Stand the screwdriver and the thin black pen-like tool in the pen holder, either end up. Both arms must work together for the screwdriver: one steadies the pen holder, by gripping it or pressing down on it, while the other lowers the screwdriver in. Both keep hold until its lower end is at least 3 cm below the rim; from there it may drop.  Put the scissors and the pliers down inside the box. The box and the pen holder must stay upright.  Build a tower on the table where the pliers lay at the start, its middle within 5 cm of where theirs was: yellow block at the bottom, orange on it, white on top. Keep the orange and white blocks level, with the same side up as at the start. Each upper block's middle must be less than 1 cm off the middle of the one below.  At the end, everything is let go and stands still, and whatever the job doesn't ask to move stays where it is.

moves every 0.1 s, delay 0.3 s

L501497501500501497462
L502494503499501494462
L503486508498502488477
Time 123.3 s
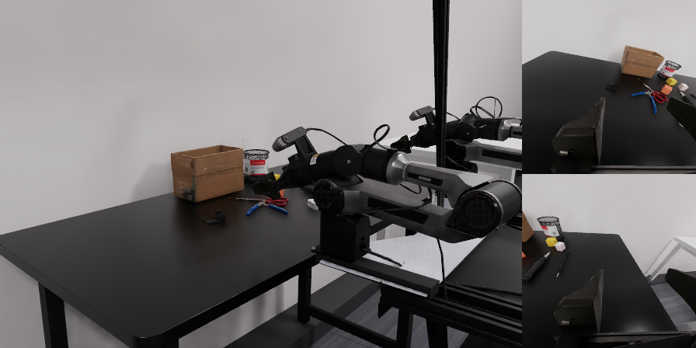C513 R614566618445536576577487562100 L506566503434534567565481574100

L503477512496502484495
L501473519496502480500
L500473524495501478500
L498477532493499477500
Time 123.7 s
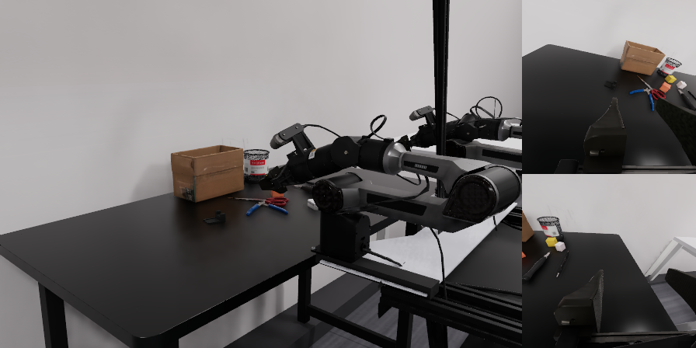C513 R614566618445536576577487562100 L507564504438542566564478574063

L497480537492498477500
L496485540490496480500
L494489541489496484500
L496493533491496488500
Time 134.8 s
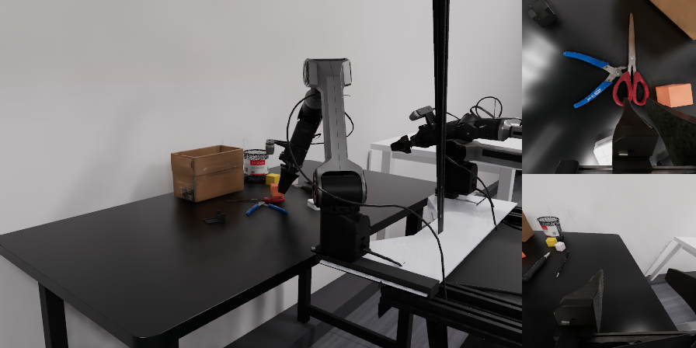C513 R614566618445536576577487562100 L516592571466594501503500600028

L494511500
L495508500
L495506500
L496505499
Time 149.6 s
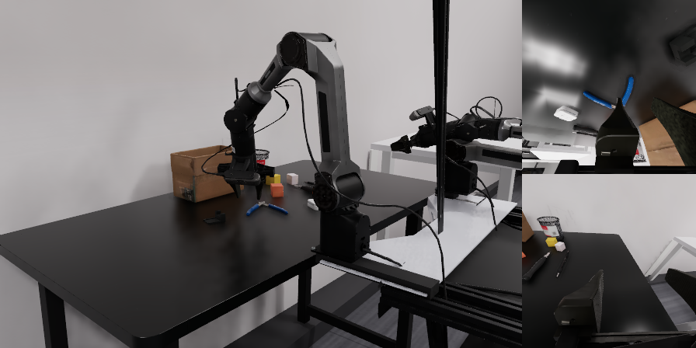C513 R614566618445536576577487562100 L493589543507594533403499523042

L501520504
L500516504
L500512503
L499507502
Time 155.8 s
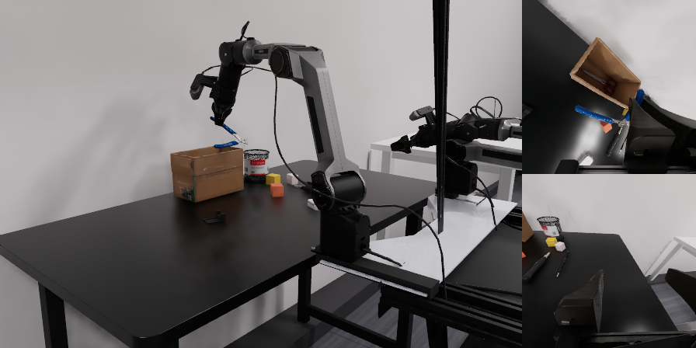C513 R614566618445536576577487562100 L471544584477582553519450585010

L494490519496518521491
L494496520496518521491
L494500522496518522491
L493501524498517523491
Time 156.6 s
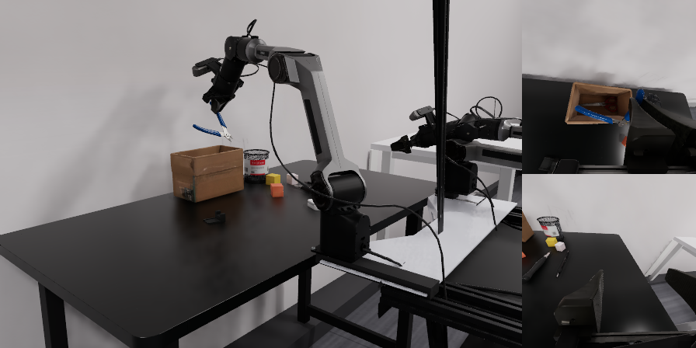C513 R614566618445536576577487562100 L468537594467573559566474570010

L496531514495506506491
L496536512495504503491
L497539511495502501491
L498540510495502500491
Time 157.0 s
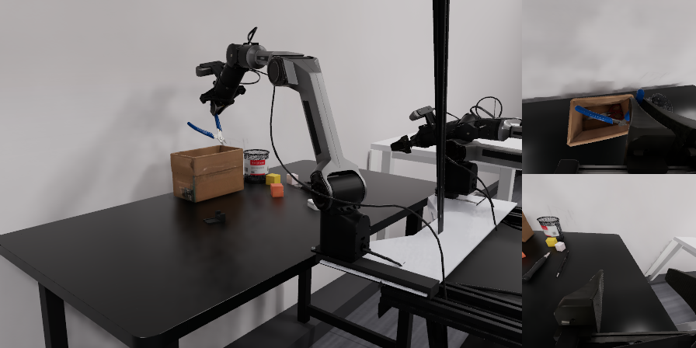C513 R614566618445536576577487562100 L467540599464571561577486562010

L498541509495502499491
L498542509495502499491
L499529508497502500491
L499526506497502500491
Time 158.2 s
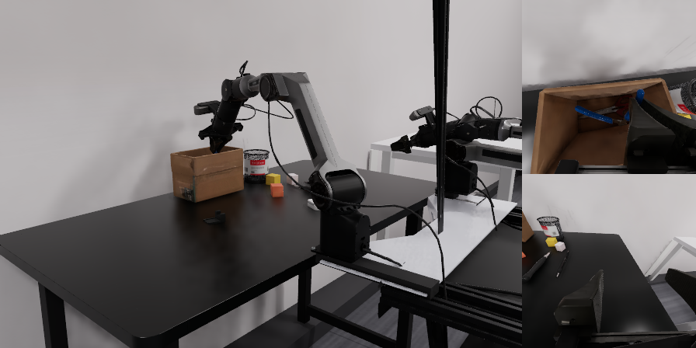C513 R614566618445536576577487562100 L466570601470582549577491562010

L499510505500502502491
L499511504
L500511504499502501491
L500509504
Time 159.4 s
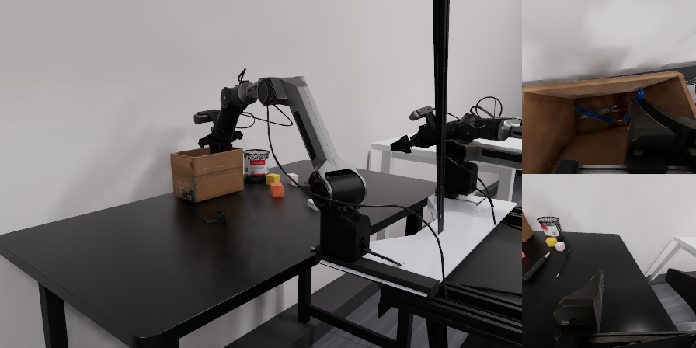C513 R614566618445536576577487562100 L466575601471583547578492562010

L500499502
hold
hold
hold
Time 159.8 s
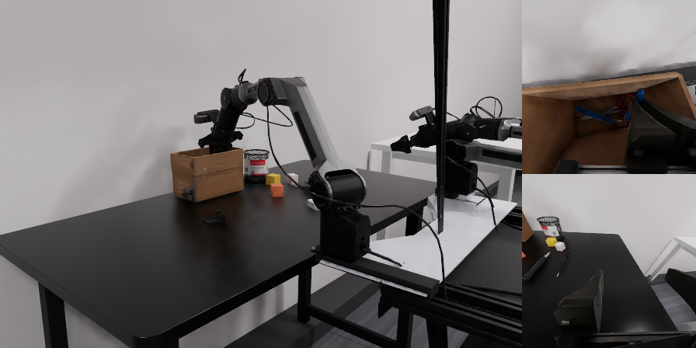C513 R614566618445536576577487562100 L466575602471583548578492561010

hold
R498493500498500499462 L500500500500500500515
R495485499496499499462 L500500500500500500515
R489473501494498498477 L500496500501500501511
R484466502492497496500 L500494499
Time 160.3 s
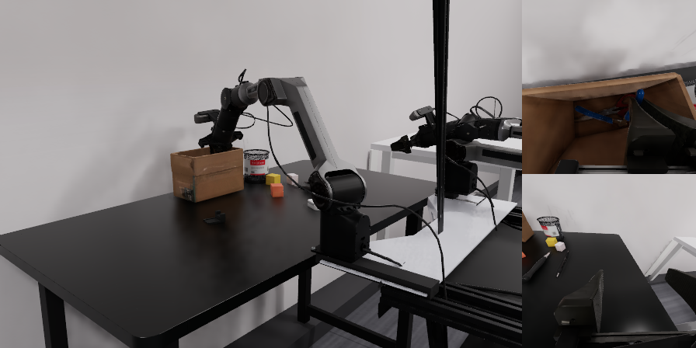C513 R614566618445536575577487562092 L466575602471583548579492561012

R483466502492497496500 L501493499
R473463505489497495500 L501480498503500501500
R464460508487497494500 L501466498505500502500
R460465510487498495500 L501460495505500503500
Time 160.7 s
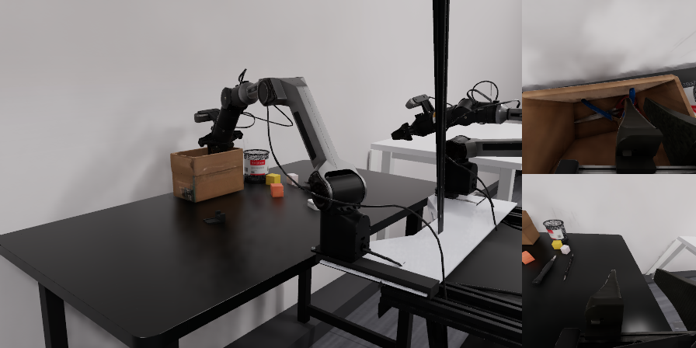C513 R611557619444542572575489565063 L466574603470582549579492561024

R461473510489498495500 L502461492505500502500
R463481509490499495500 L502465489504500502500
R474488506493499496500 L502478489
R472491506494499496500 L501483481
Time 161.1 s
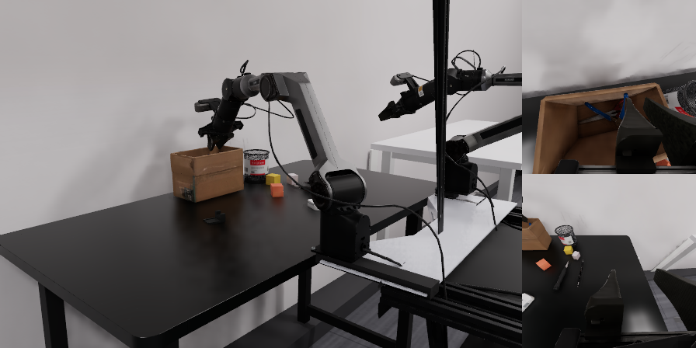C513 R599543621444554563572494569063 L465564603468578554579491560024

R467493506493499495500 L500483473
R461493507492498495500 L501480467499499499500
R471495506494499496500 L500485473
R470498504494499496500 L502487470
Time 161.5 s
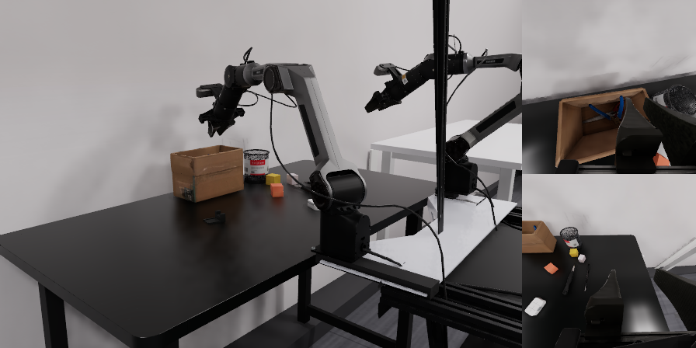C513 R589538624445561557570496571063 L466555601466575557581492559024

R466502504494498494500 L504488465
R459501504493498494500 L506486460499500498500
R470502503495499496500 L503489469
R470505501495499496500 L505489468
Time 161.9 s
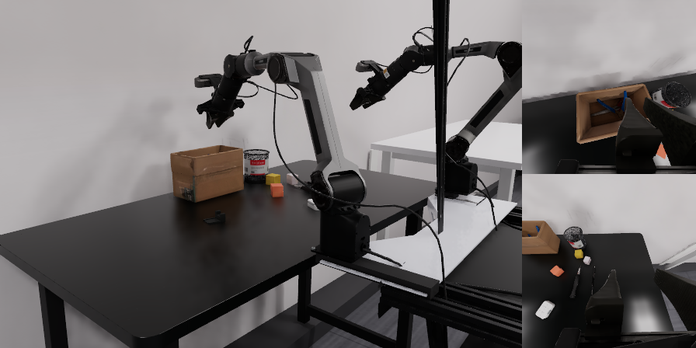C513 R577537627448568552569498572063 L466548593465574557581493559024

R466508501494499496500 L507490465
R459509501493499495500 L510489460500500499500
R470508500495499496500 L507492469
R471511499495499496500 L508493468
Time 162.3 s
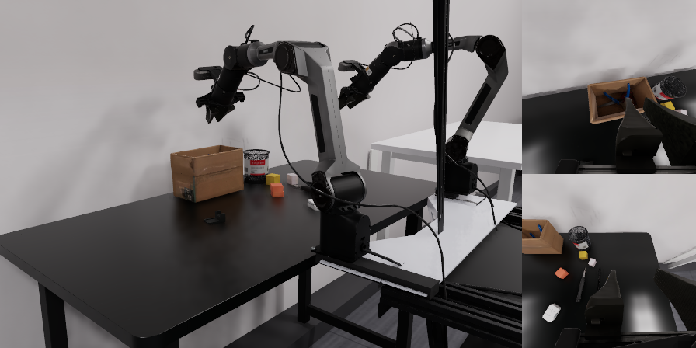C513 R566538628451573546567498574063 L467542582465574558581493558024

R468514498495499495500 L510494465
R462516497494499495500 L513494460500499499500
R472513497495499496500 L510495470
R473515496495499496500 L512497469
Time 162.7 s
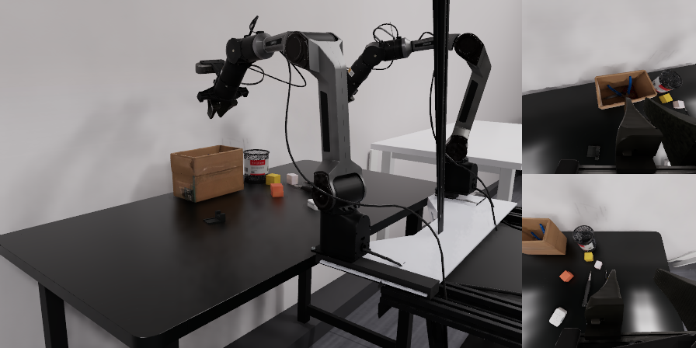C513 R553542629454579541565499576063 L470537570465573558582494557024

R470518494495499496500 L514499466500500499500
R465522493495499495500 L517500460
R475517494496499496500 L513500470
R476519493496500496500 L515503470501500499500
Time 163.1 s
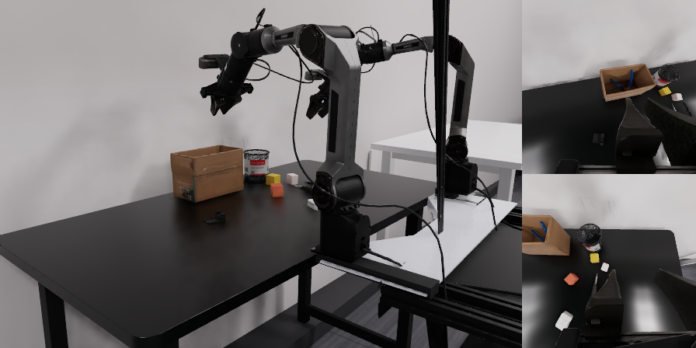C513 R544546629456582536564500577063 L473535561464573558582495557024

R474522492496499495500 L518506467
R470526491495499495500 L521507462501499499500
R478521492496499496500 L516505472
R480522490496499496500 L517507473501499499500
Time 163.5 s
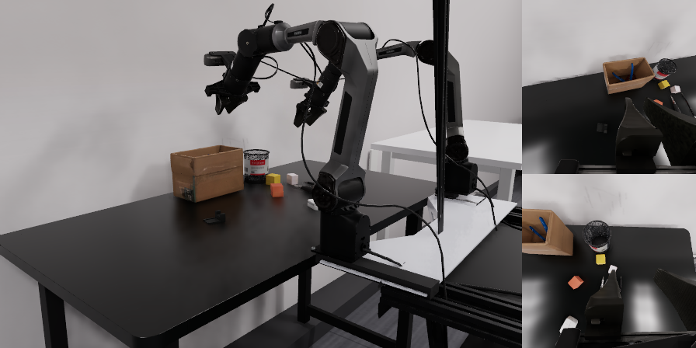C513 R533554627460586532563501578063 L478534549464572559583496556024

R477524489496499495500 L520510470501500500500
R474529488496499495500 L523512465
R482523490497500496500 L518510474
R485525490497500496500 L519513476501499499500
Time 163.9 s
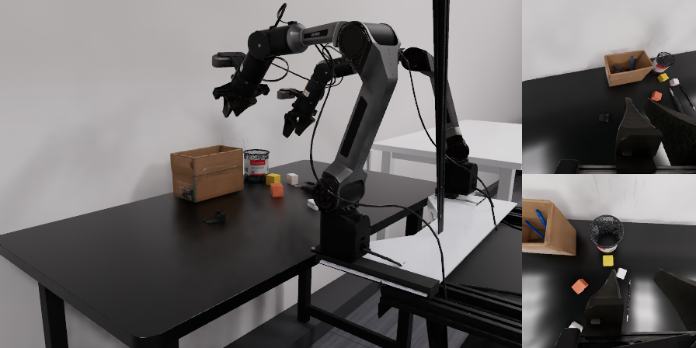C513 R525561625463589528561501579063 L483534541462571560583497556024

R484527491497500496500 L523517473501499499500
R483531491497500496500 L526521468500499500500
R489523493497500497500 L519516477
R493520495 L517516481
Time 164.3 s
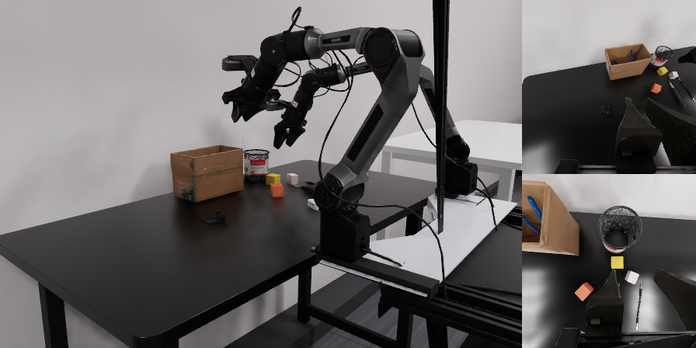C513 R518570622467591524560500580063 L489536531461569561583498556024

R495516498 L516517483501499499500
R495515499 L517519483
R494514499 L515517485
R495512499 L512514488501499499500
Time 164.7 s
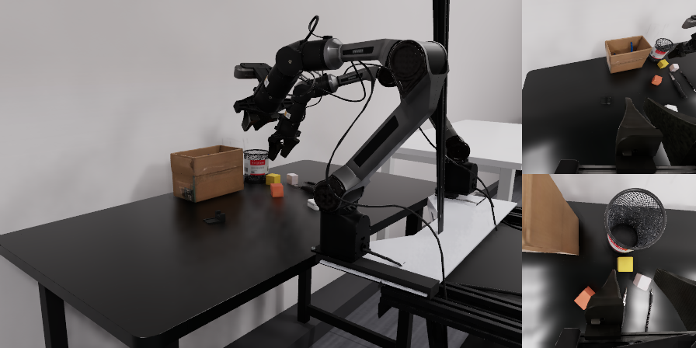C513 R515579620470593522560500580063 L495540523459568561583500556024

R497510499 L510512491
R498509500 L509512493
R499508500 L508511494
R499508500 L507511494
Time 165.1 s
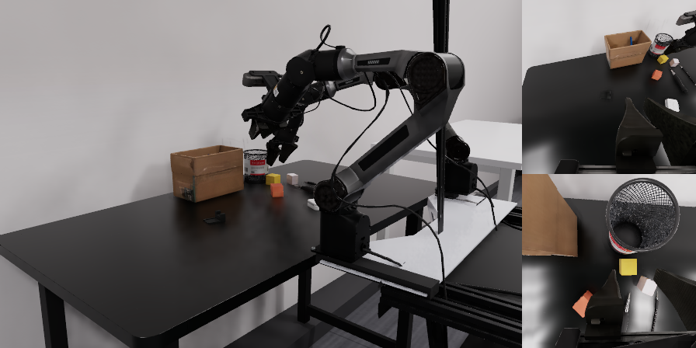C513 R513583620470593522560501580063 L499544519459567561583501555024

R500508500 L507511494501499498500
R500508500 L507511494
R500506500 L507510496
R500504500 L505507497
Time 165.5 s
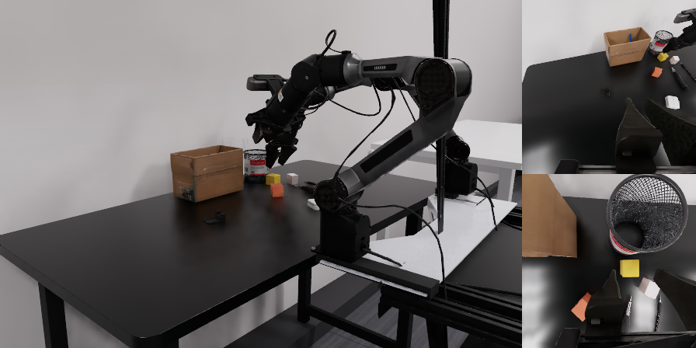C513 R513584620469593521560501580062 L501546517458567561583501555024

R500503500 L503506498
R500503500 L503505499
R500503500 L503506499
R500502500 L503506499501499497500
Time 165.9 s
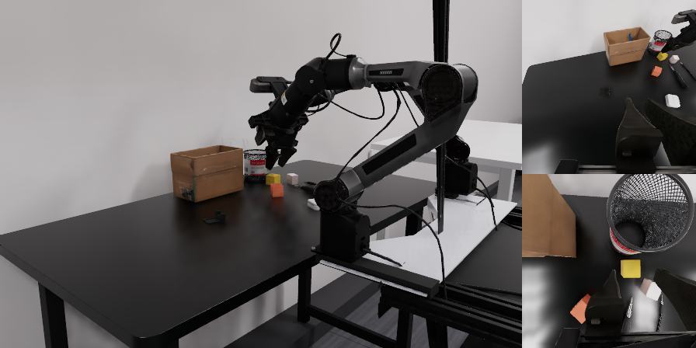C513 R513586620469593521560501580062 L502546516457566562583502555024

L502505499
L502503500
L501502500
hold
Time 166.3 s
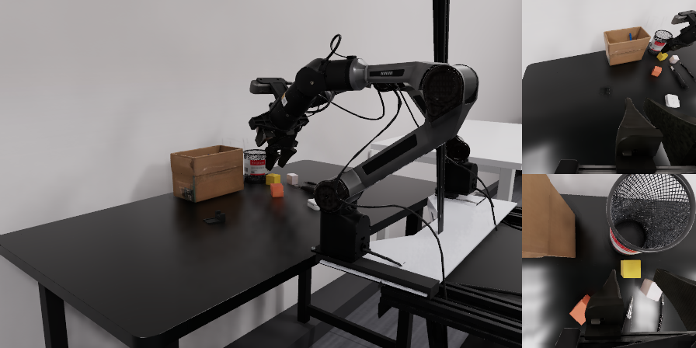C513 R513586620470593521560501580062 L502547516458566562583501556024

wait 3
R500505501
R499510502
R498517503
R498521504500501499500
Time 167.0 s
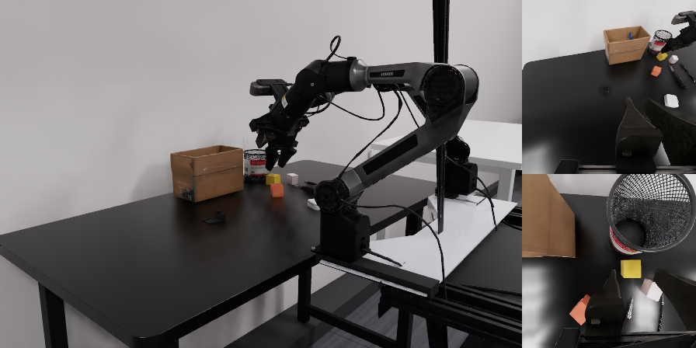C513 R513586620470593522560501580062 L503548516458566562583499556024

R498520505
R498518505
R497513505
R497509505
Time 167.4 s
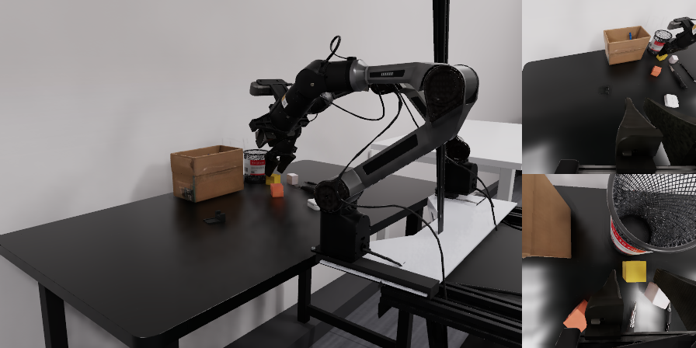C513 R512593620471593521560501580062 L503548516458566562583500556024

R498505505
R498501504
R499499504500501501495
R499499504500501501495
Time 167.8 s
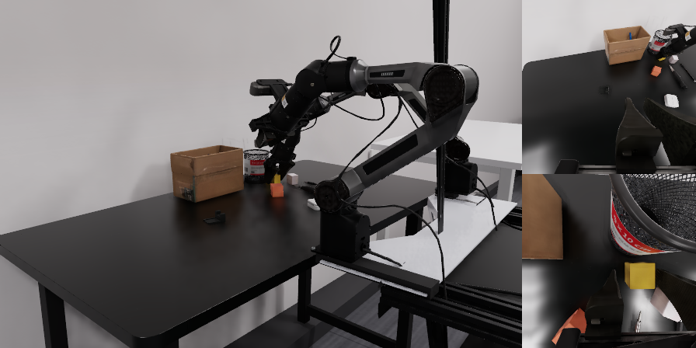C513 R512597621471593521560500580062 L503548516458566562583500556024

R499499504500501501494
R499499504
R500499504500501500460
R500499504500500500460
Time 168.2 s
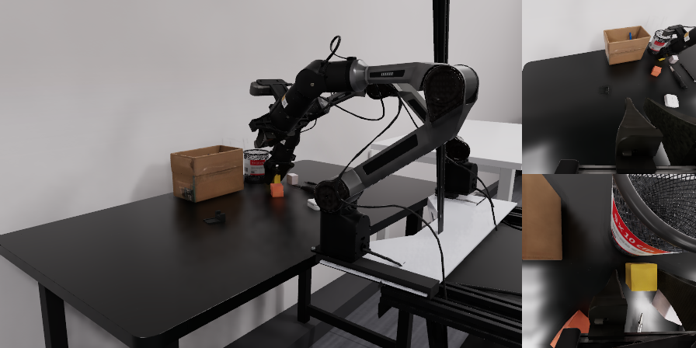C513 R512598621471593521560501580057 L503548516458566562583500556024

R500499503500500500461
R499498503500500500469
R499498501500500501469
R500499500500500500469
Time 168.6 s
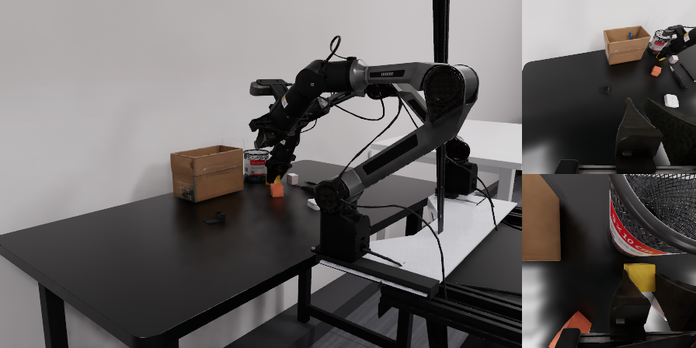C513 R512598621471593521561501580031 L503548516458566562583500556024

R501496499
R501493499
R502483498
R503472497
R504460496
R504453495
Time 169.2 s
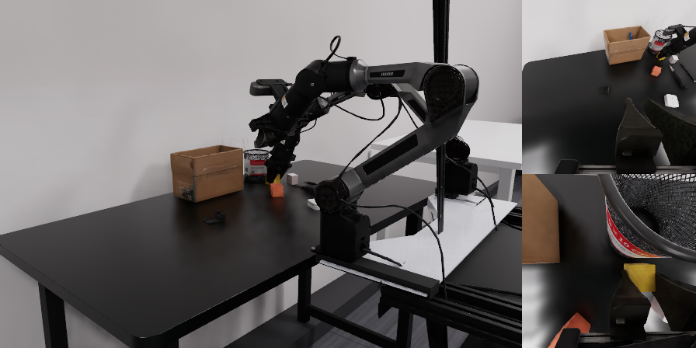C513 R512598622471593522561500579031 L503548516458566562583500556024

R504460495
R504469495
R503482496
R503491496
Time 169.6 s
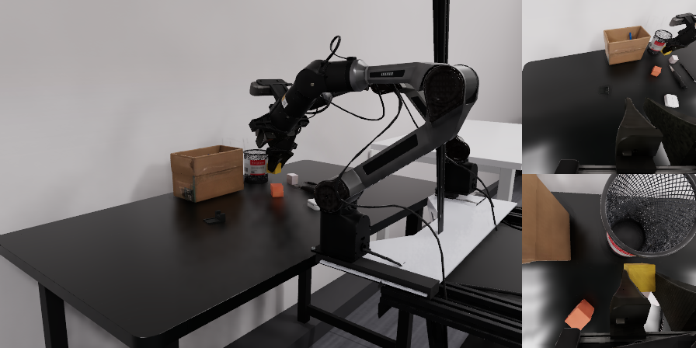C513 R512587622471593522561500579031 L503548516458566562583500556024

R502495496
R501496497
R501496497
R501496496
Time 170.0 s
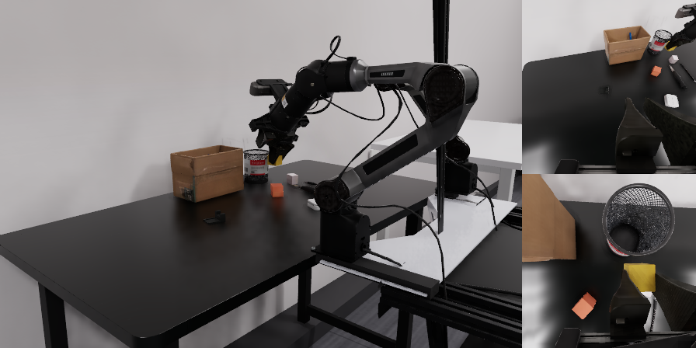C513 R513582621471593522561500579031 L503548516458566562583500556024

R501496497
R500498498
R500500498
R500501498
hold
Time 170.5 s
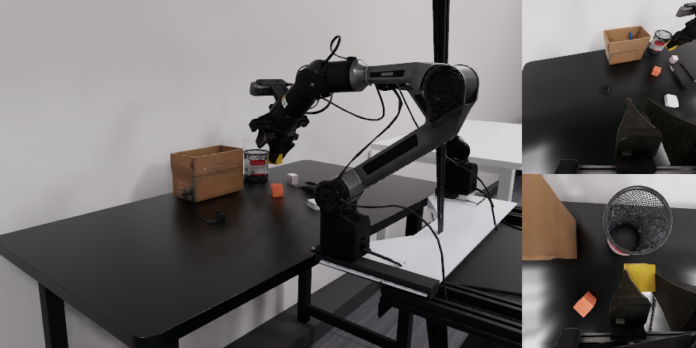C513 R513581621471593522561501579031 L503548516458566562583500556024

hold
hold
hold
R498501493500498500490
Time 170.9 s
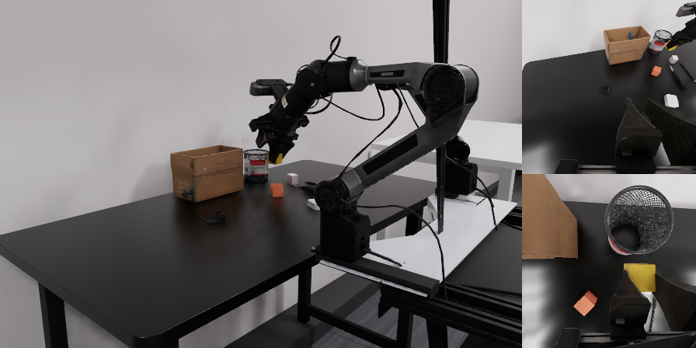C513 R513580620471593522561501579031 L503548516458566562583499556024

R495501485500495500490
R491501473500491500490
R487501463500487500490
R486501461500487500490
R486501460500486500490
R488503459500486500490
R489505458500486499490
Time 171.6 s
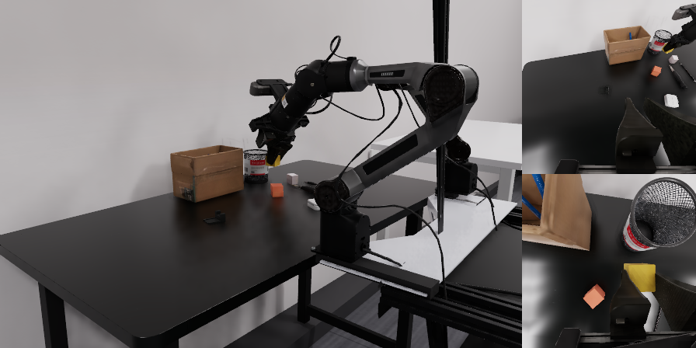C513 R510580612469593519552501585031 L503548516458566562583499556024

R492505472500491500490
R493504472500490500490
R493504467500489500490
R492504460500487500490
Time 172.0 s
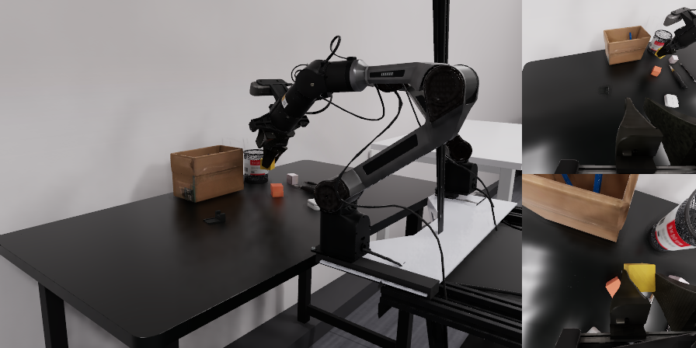C513 R506580598466593513538501592031 L503548516458566562583499556024

R493504470500490500490
R495504469500490500490
R496505466500489500490
R496505461500487500490
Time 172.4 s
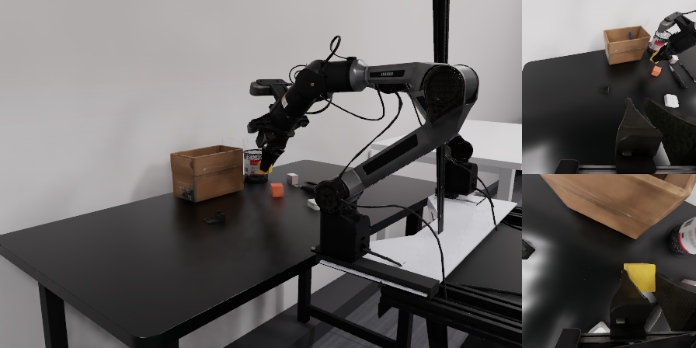C513 R504580585464593508524501597031 L503548516458566562583499556024

R496505470500490500490
R497508470500490500490
R498512467500490500490
R498515463500489501490
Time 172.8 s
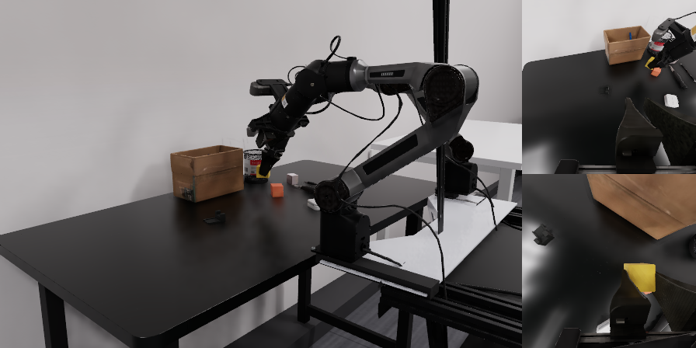C513 R503581576464593504514501599031 L503548516458566562583499556024

R498519462500489501490
R498522466500490502490
R499523474500491501490
R499518485500495501490
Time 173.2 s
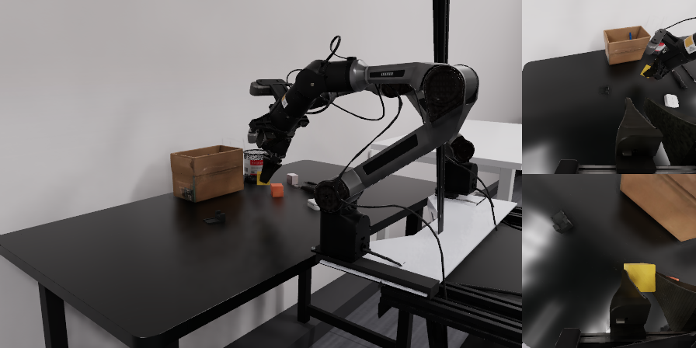C513 R503584563464593500500501600031 L503548516458566562583499556024

R498518492
R498518496500499501490
R498519497
R498515499
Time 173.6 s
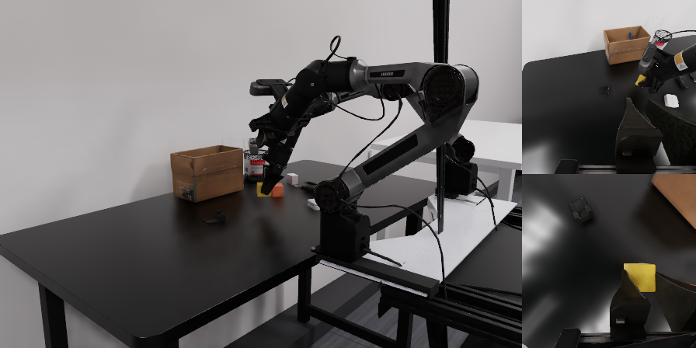C513 R503589556464593497493501600031 L503548516458566562583499556024

R498514499
R498513499
R498514500
R498515500
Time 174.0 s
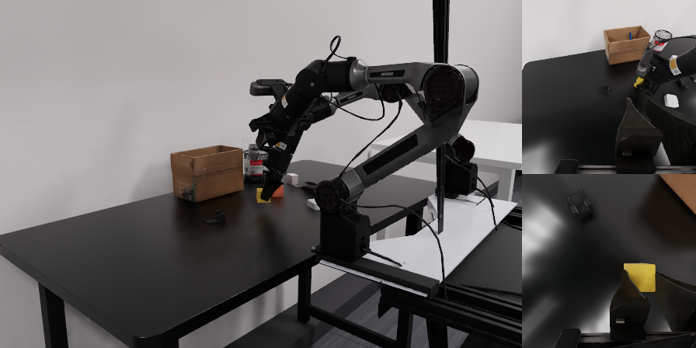C513 R503593556463593496492501600031 L503548516458566562583499556024

R498514500
R499513501
R499510501
R499508501
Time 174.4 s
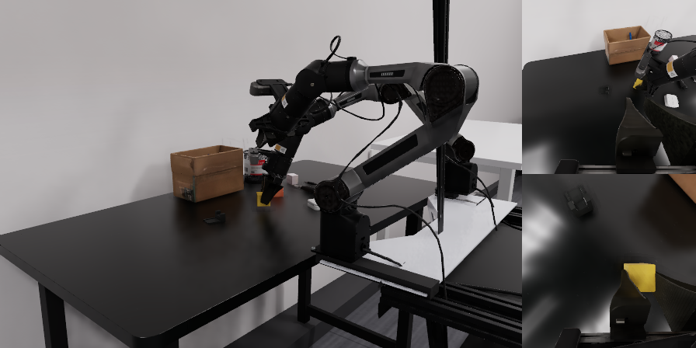C513 R503595555463593496492501600031 L503548516458566562583499556024

R498506501
R498506501
R498505501
R498505501
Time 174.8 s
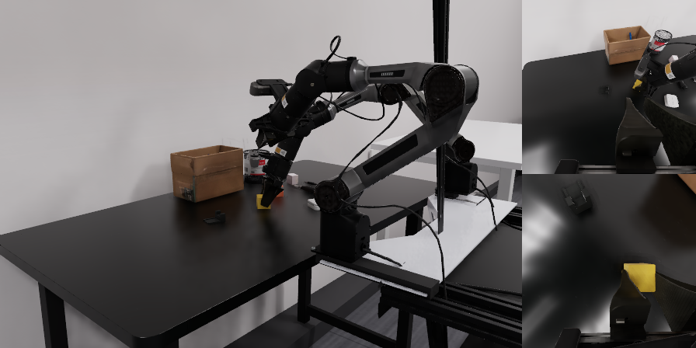C513 R503597555463593496492501600031 L503548516458566562583499556024

R498504501
R499503501
hold
hold
hold
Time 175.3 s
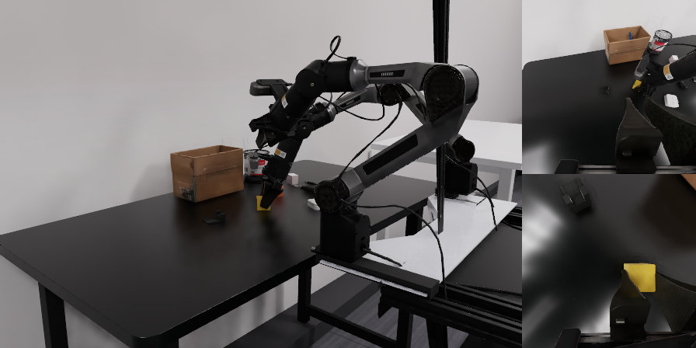C513 R503598555463593496492501600031 L503548516458566562583499556024

hold
R501500500500499499522
R500500500500499499522
R500500500500499500517
hold
